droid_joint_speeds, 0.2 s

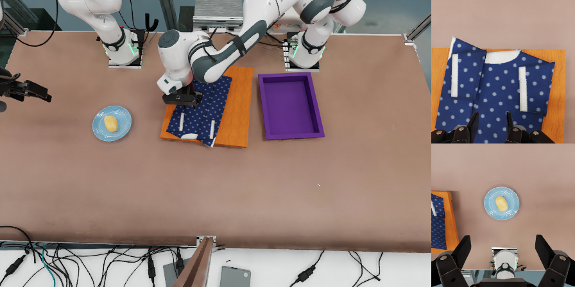R joints 3 1 -7 -93 2 87 -1, 532 -546 444, -13 5 -99, -4 -100 -4, 89. L joints -45 43 -19 -71 22 111 -64, 413 -94 190, 12 7 -99, -9 -99 -8, 40. Camera 878 33 1050, -32 -1 -95, -2 100 -1

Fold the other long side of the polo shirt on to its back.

[0.00, 0.00, 0.00, 0.00, 0.00, 0.00, 0.00, 0.00, 0.05, 0.08, -0.04, 0.11, -0.06, 0.09, 0.03, 0.55]
